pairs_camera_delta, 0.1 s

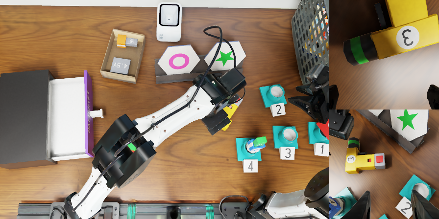R 355 -38 742, -61 -21 77, 62 -74 28, 37. L 128 18 857, 10 23 97, 59 77 -24, 84. Camera 900, 2 -33 -94

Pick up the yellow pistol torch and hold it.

R: rotation rx=+0.0 ry=+0.1 rz=+0.0 grip=+1 | L: position x=+28 y=-13 z=+2 rotation rx=+1.1 ry=-1.8 rz=-9.3 grip=+1
